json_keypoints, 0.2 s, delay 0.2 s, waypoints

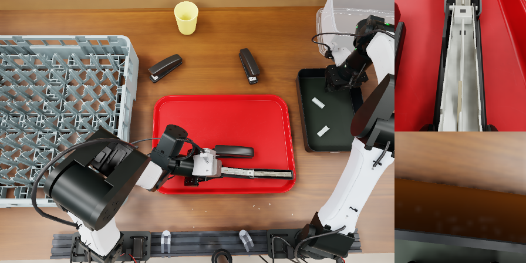R 448 -405 17, -3 -1 -100, 12 -99 0, 39. L 191 -32 17, -8 -88 -47, -100 9 0, 29. Camera 64 30 785, 31 0 -95, -2 -100 0
{"right": {"points": [452.2, -404.0, 136.7, 444.6, -375.7, 16.7, 451.9, -434.1, 16.9]}, "left": {"points": [200.8, 73.9, 72.8, 166.9, -29.5, 16.5, 215.5, -33.9, 16.6]}}

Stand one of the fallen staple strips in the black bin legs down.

{"right": {"points": [438.7, -402.6, 153.3, 444.7, -375.7, 33.4, 449.6, -429.8, 33.8]}, "left": {"points": [199.3, 74.6, 72.1, 178.0, -29.6, 15.7, 197.8, -31.7, 15.6]}}
